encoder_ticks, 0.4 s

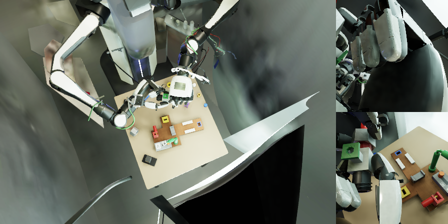R joints -24 -67 73 -89 84 -91, 367 19 205, 33 70 -63, 85 -51 -12, 30, tips 43 101 66, 46 45 72, 22 75 5, 35 74 -9, 46 75 -28. L joints -2 -49 30 64 31 5, 394 62 211, -10 -52 -85, 83 -52 21, 37, tips 38 -105 73, 39 -42 75, 22 -73 14, 36 -74 -2, 51 -73 -16. Camera 766 -135 1452, -26 10 -96, 37 93 0
1777,1289,2879,1038,3001,1008,30,43,101,66,46,45,72,22,75,5,35,74,-9,46,75,-28,2031,1494,2390,2781,2401,2103,37,38,-105,73,39,-42,75,22,-73,14,36,-74,-2,51,-73,-16

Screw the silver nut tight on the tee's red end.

1772,1288,2881,1040,3004,1004,15,43,101,66,46,45,72,22,75,5,35,74,-9,46,75,-28,2007,1509,2404,2706,2389,2182,54,38,-109,74,39,-38,76,22,-73,14,36,-74,-2,51,-73,-16
